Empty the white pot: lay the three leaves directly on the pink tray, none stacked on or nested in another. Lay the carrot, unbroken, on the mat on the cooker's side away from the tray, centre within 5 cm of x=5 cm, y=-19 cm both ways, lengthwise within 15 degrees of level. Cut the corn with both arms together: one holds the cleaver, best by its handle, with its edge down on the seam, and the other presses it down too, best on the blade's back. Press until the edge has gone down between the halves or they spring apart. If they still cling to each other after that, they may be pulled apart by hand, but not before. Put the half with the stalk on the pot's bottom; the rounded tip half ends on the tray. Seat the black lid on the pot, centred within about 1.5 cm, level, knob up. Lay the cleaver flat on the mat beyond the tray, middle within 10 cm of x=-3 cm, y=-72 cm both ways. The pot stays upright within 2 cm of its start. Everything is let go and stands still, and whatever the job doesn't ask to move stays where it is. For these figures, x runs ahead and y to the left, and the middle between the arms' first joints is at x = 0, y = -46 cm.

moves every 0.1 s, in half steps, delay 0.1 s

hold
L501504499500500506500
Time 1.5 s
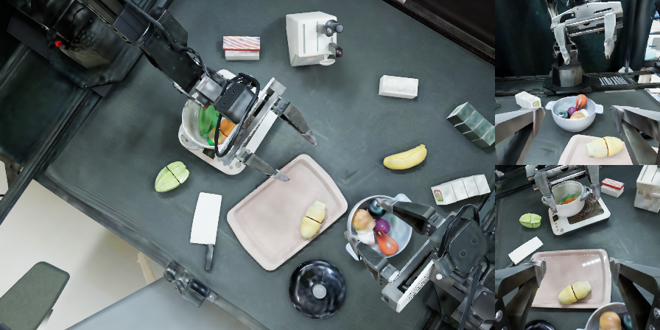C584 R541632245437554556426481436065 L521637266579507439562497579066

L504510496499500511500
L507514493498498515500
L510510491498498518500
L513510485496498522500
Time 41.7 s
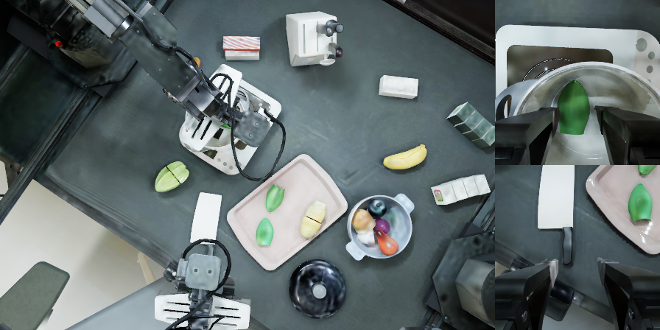C584 R482668218505591540401501512039 L488671290518598492550498587034

L487490474477502510500
L486490472478502509500
R492510515500502500495 L491492481487500506500
R487518531500502500495 L495494491493498504500
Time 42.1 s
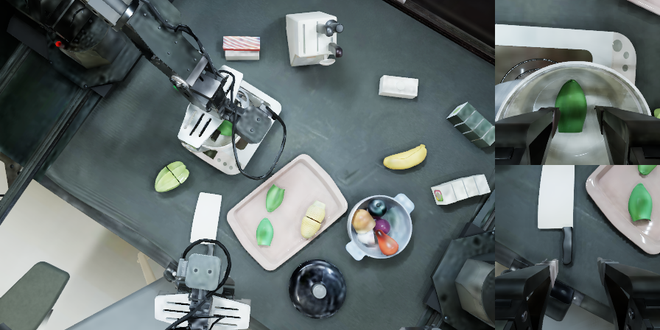C584 R482668218505591540401501512037 L486670286512597480551511586034

R483530537 L504498504509496495512
R484546539500504500500 L509500513519496488512
R490542525 L508500509519498488508
R494540511 L504504502510502493500
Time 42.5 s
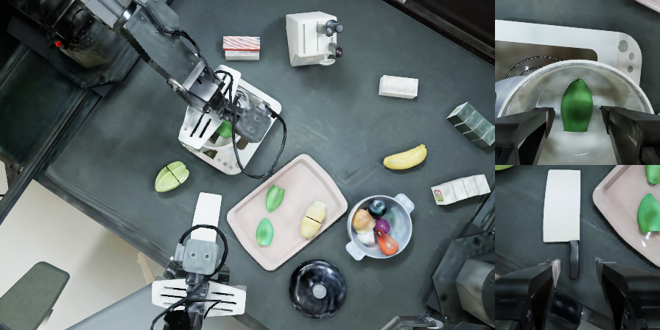C584 R480671224505592540401499513035 L486670288516598488548503588046

R496538504 L504506499
R497544500 L506506497
R500536500 L503504497
R503536500 L501506499
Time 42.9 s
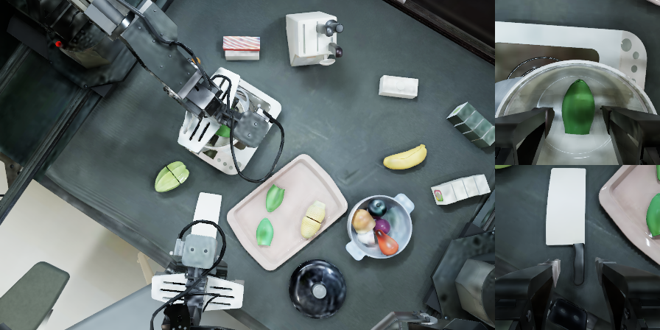C584 R479673224504592540401498513035 L486671288517598490549501587046

R504538502 L501510499
R506538500 L501508499
R506538500 L500506500
R506540500 L499504501
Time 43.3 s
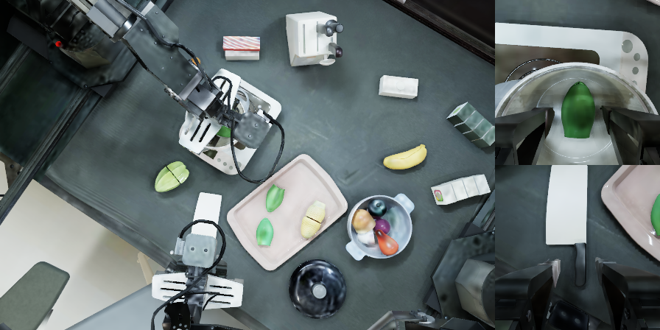C584 R478675224503592540401498513035 L487672288518598489549501587046

R507538502 L499504501
R507532502 L499504501
R507528502 L499504501
R506526500
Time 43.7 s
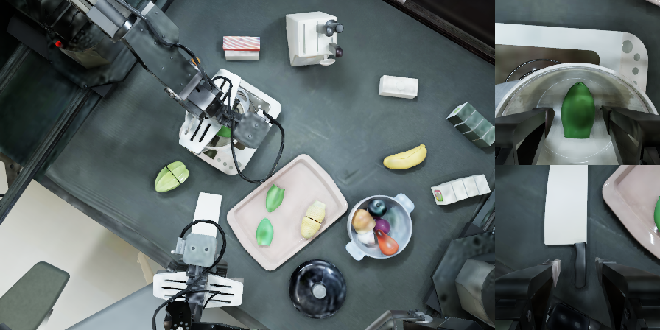C584 R478677224503592540401498513035 L487672288518598489549501587046

R506526500 L499504501
R506524503500502494465 L500504500500500500477
R504518502500500497465 L500504500500500500477
R500508500500500500478 L497504500499498501486
R500504500500500500487 L497504500499500501491
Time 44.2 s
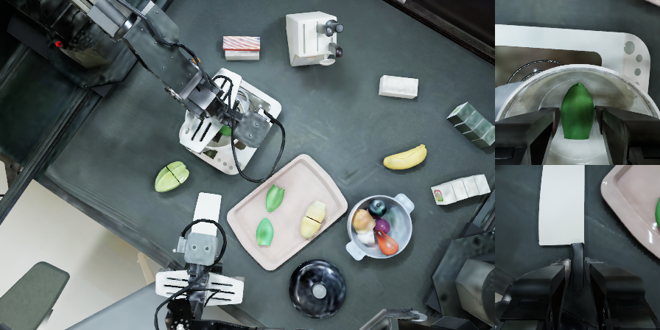C584 R479679225505592540401500513013 L487672288518598490549500587033

R500504500500500500487 L494504500500500503491
R500504500500500500487 L496504498500500503491
R500504500 L496504498
L494504500
L494504500
L494504500
L496504498
L494504500
L494504500
L494504500
L496504498
L494504500
L496504498
R501486501 L496486498500496503490
R504470504500498497490 L496468501500492506490
R513454502505492490490 L496444498504482513490
R518440502508486488490 L505422493502472514490
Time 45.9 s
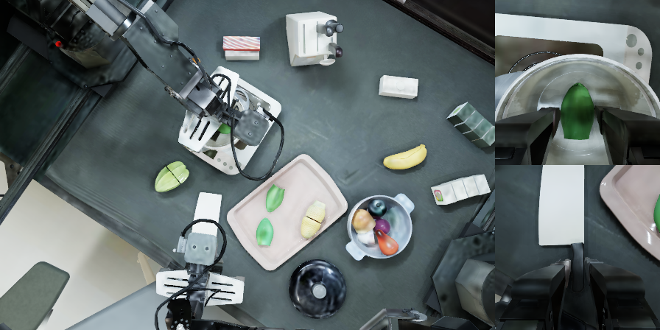C584 R481679225508591541401504512013 L485670289513599493544501590033

R521436497509478483490 L507414493502466517490
R522432491511474482490 L509414492503464519490
R528436483511472479490 L517428489502462514490
R529440482512472478490 L523444487502460511490
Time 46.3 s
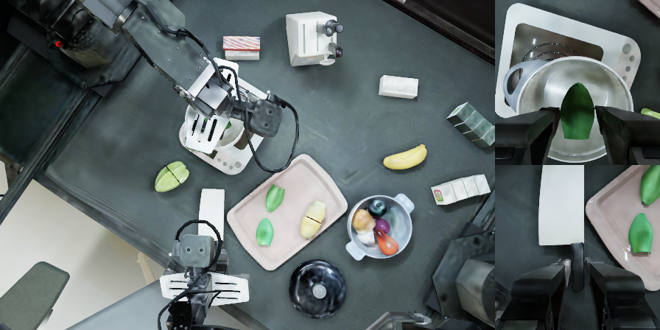C584 R486673226515587548402517499013 L486658288503600498523501597033

R531442483512472478490 L533466480500460506490
R532444485512474475490 L541478476499458501490
R532444485510474475490 L545484472499458499490
R533442486508476473490 L548486473499458499490
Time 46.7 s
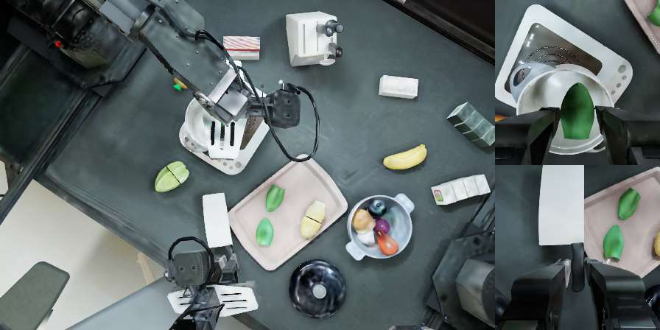C584 R492669225521580556408535485013 L490655285500600500497500600033

R532442487510476475490 L548488473497458497490
R535444487510476475490 L548488473497458497490
R536446486508476473490 L548488473497456497490
R535446487508474473490 L548490473497458497490
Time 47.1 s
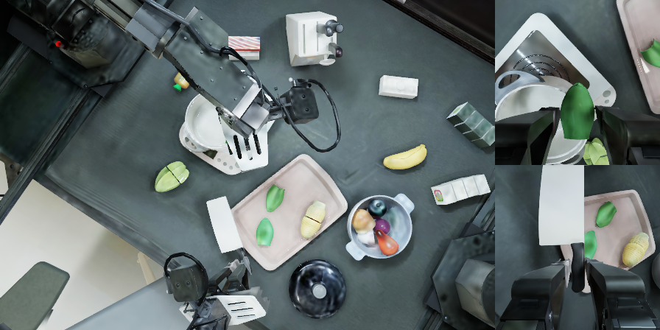C584 R498664224527573563419553474013 L497655280500600500470500596033

R536450489508474473490 L548492475497458497490
R539452489507474475490 L548494475497458497490
R539452489508476476490 L545498475497456497490
R540454491508474476490 L545502475496456498490
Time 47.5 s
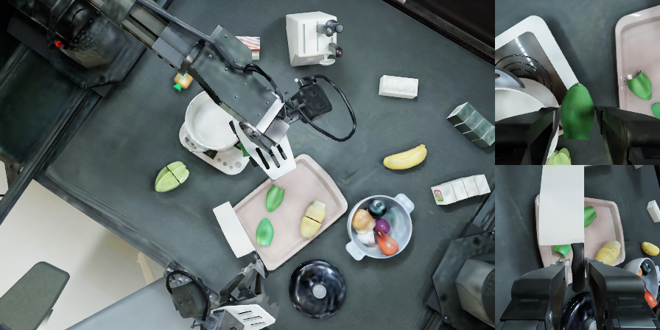C584 R504660223529565570435567465013 L504657275500600500446500584033

R541458492510474475490 L546504477497458497490
R541458492507474475490 L548504478497458497490
R544462492507472475490 L545506478497458497490
R544462495508472476490 L545506478497458497490
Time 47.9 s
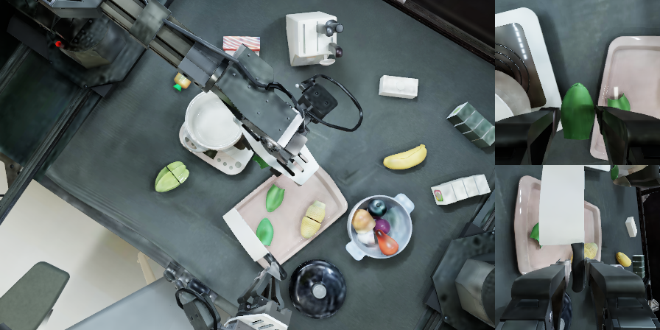C584 R512656223528556578454579459013 L510662271500600500425500567033

R544466495508472476490 L545506478497458497490
R544468495510472478490 L545506478497458497490
R544470495510472475490 L544506477497458497490
R544470495510472475490 L544506477497458497490
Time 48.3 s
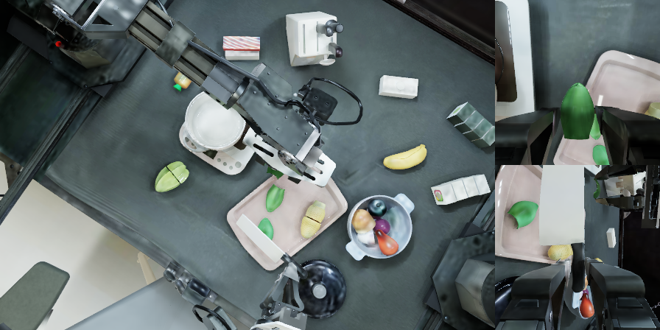C584 R519654224524548584475587457013 L516666267500600500410500544033

R544472498511472474490 L546506477497458497490
R543472496511474474490 L544506477497458497490
R545474496511476474490 L545506478497458497490
R545474496511476474490 L545508478497458497490
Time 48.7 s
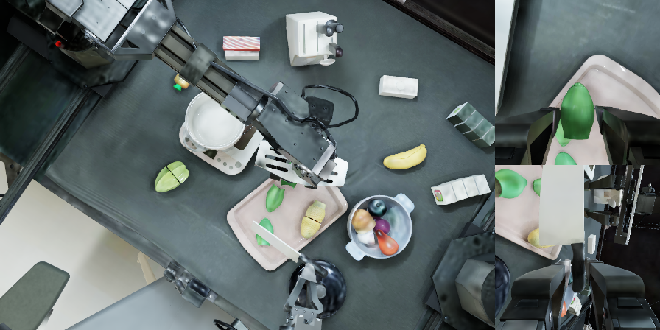C584 R527651224518539590498592461013 L522671263500600500402499519033

R545474496513476472490 L539520483497468497490
R540476496512478475490 L530524489496478496490
R530480497511484482490 L523512495496488496490
R529482496509486483490 L516502496496494496490
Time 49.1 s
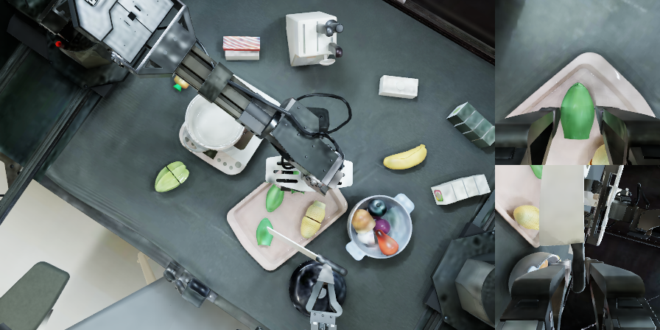C584 R533649224512531594517593467013 L525679261500600500400500504033

R530482497509488481490 L513496499
R530482497509488481490 L513496499
R521482497508492488490 L508494500
R519484497508492490490 L507492502
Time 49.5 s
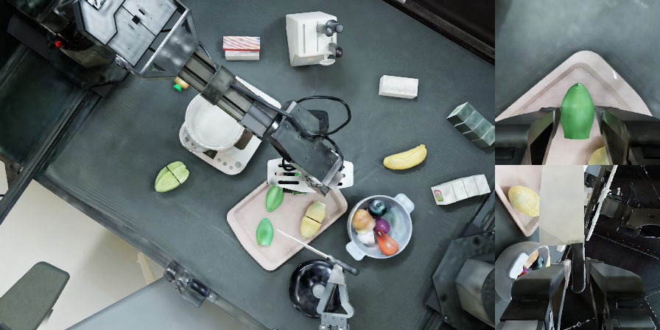C584 R537648224509526596529592472013 L526680260501600500400501503033

R519484497508492490490 L507490502
R520486495506492489490 L506490503
R520486495506492489490 L507490505
R521484497509494489490 L506490503
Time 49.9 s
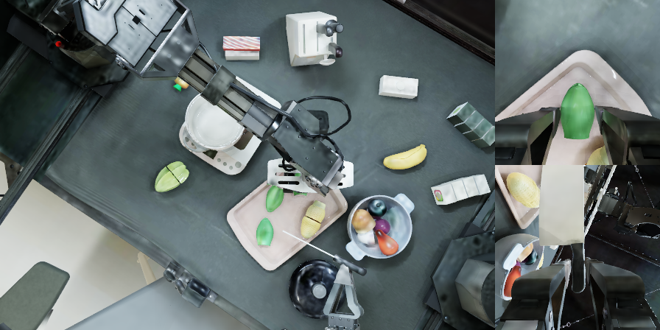C584 R540648224506523597536590476013 L526680260501600499400501503033

R516486496508494490490 L506494503
R510488496504496496490 L506494503500498500514
R506488495 L506494503501498499512
R504490496 L504494499500500497508
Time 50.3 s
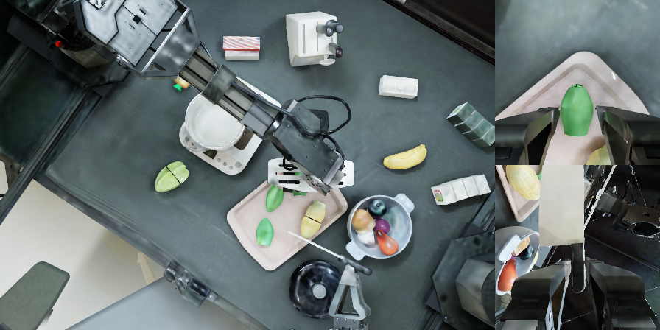C584 R541647225505521598540589479013 L527680261500600500400500502044

R504490496 L502494496
R504490496 L499494493
R506494497 L497494494
R503496497 L499494496
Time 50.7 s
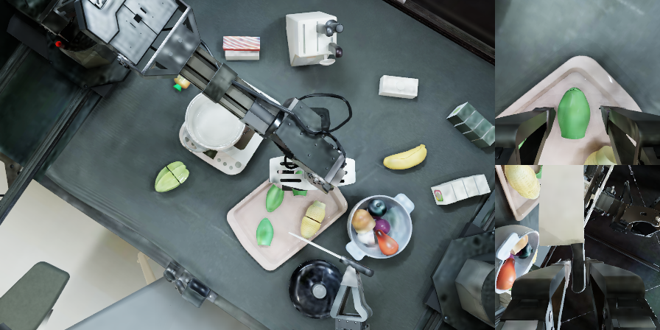C584 R542646224505520598540589480013 L527680262501600500400501502044

L499494496
L499494496
L500494497
L500496497
L500494497
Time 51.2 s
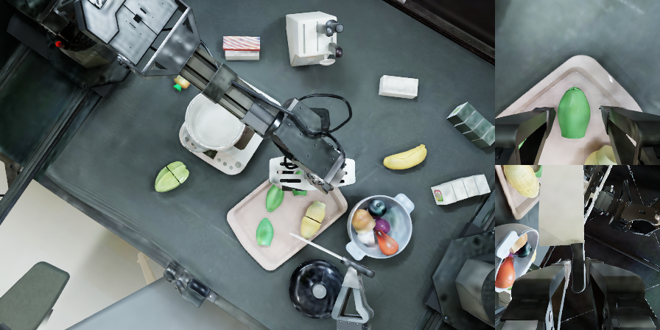C584 R542646224505520598540589480013 L527680261501600500400501502044

L501496499
L500496500
hold
hold
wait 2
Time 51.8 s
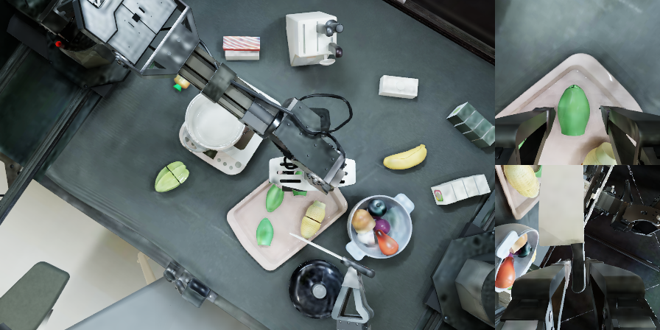C584 R542646224505520598540589480013 L527679261502600499400502502044

hold
R509506522501502501490 L499478499
R518512540504502504490 L500452500500496500500
R522518551504504507490 L502428493494484497489
R522520553504504507490 L503416486490474492489
R514522536503502506490 L504418480486466491481
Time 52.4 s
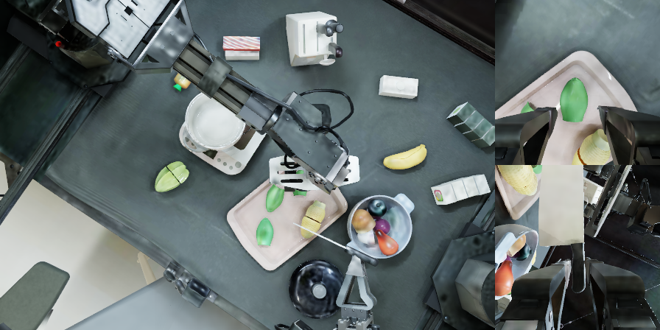C584 R545648230505518598537591481013 L527669261503600498400503494034

R507524523 L505424476485462492487
R502516511 L507432466485460492482
R502512509 L509434457485460492488
R501508507 L510450445486468494490
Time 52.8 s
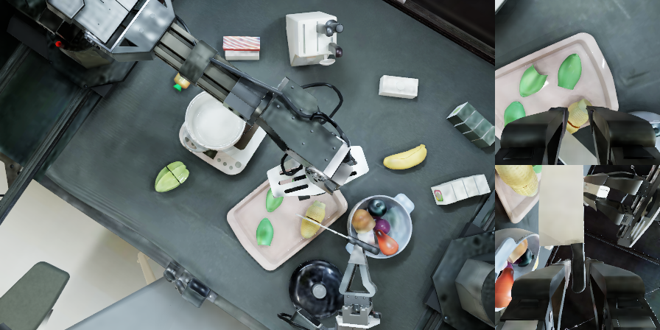C584 R546650232504519598535592481013 L529657256510599491406507468011

R501508507 L508466441489478494495
R501508507 L510484448492482497500
R503508506 L508502461494486500500
R501510504 L507516469499490501496
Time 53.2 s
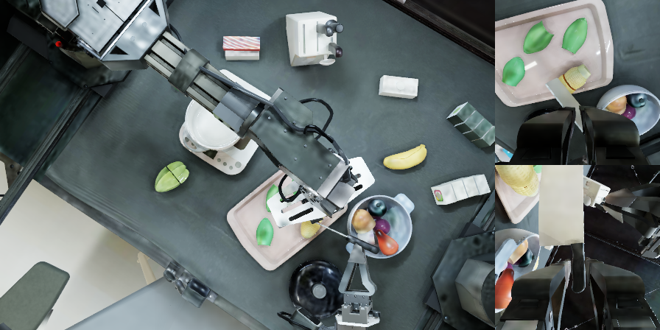C584 R546651233504518598535592482013 L530650246516598486411508456003

R501510501 L508522476499492501500
R501510501 L507528478500494503500
R500508500 L505526482500494503500
R501508501 L503528489
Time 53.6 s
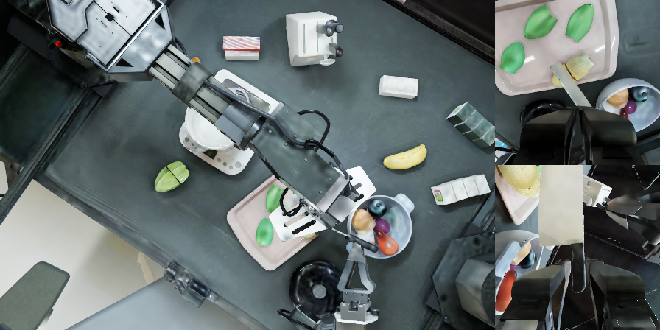C584 R546652233504518598535592482013 L531651243517597486413508452000

R500510500 L502532493
R500510500 L503536494
R501508501 L502536496
R501506501 L501534499
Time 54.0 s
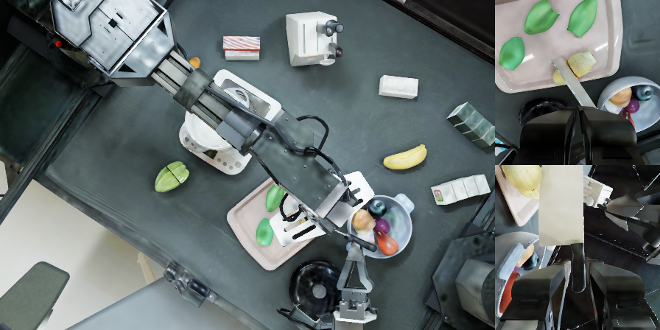C584 R546653233504517598534592482013 L531652242518597485413509452000

R500506500 L497530500
R500506500 L497528503
R501504499 L496528501
R503504500 L499528501
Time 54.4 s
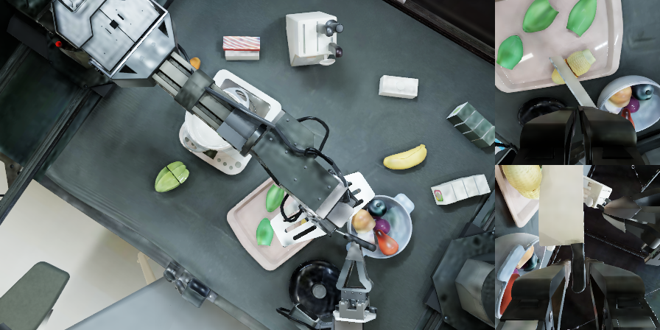C584 R545653233504517598535592483013 L532652241518597485413509452000

R503504500 L497528503
L498524504
L497514500
L500508500
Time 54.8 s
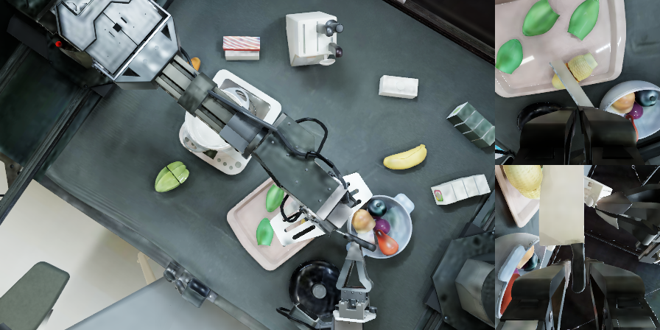C584 R546654233504517598535592482013 L531655242516598486413508452000

hold
hold
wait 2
L499506499
L500512500500500497500
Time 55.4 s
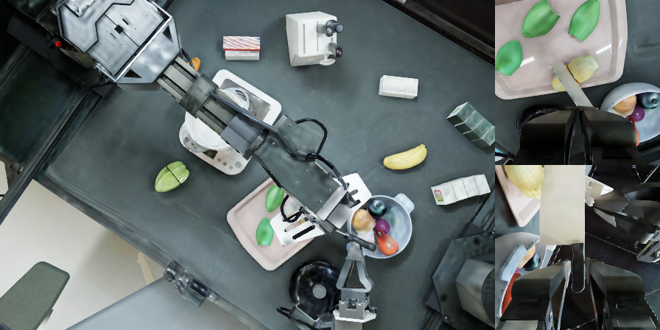C584 R546654233504517598535592482013 L531656242516598486413508452000

L500516500
L499514501
L497512500
L496514501
